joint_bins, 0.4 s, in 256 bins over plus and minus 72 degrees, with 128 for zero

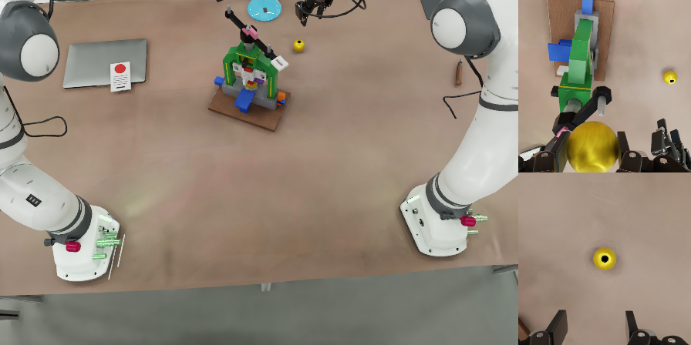R joints 30 25 -3 -98 -1 130 -1, 618 -210 200, 12 2 -99, 46 -89 4, 58. L joints -36 19 6 -83 -33 105 -93, 529 71 393, -16 -47 -87, 94 -33 0, 46. Camera -315 14 1057, 41 -2 -91, -6 -100 -1

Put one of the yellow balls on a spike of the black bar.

128 128 128 128 128 128 128 164 127 129 128 125 127 133 127 19
